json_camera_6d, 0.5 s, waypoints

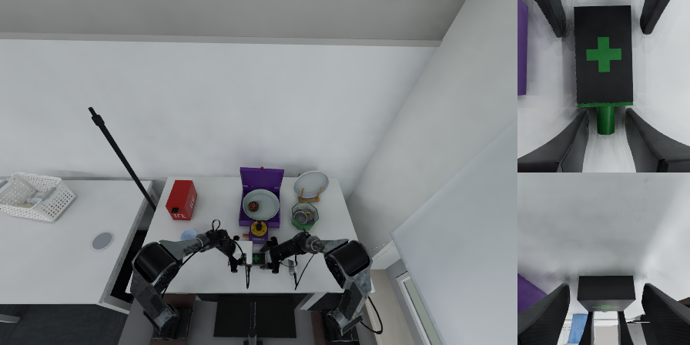R 20 371 893, -66 50 56, -1 74 -67, 65. L -72 376 895, 34 63 70, 2 74 -67, 33. Camera 934, 2 -66 -75
{"right": {"position": [0.020, 0.371, 0.893], "rotation": [0.753, 0.444, 0.485, -0.007, 0.743, -0.669], "gripper": 0.065}, "left": {"position": [-0.072, 0.376, 0.895], "rotation": [0.940, -0.240, -0.241, 0.016, 0.740, -0.672], "gripper": 0.033}}

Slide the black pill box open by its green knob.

{"right": {"position": [0.019, 0.372, 0.893], "rotation": [0.754, 0.438, 0.490, -0.005, 0.749, -0.662], "gripper": 0.054}, "left": {"position": [-0.071, 0.376, 0.894], "rotation": [0.940, -0.230, -0.251, 0.003, 0.743, -0.669], "gripper": 0.021}}
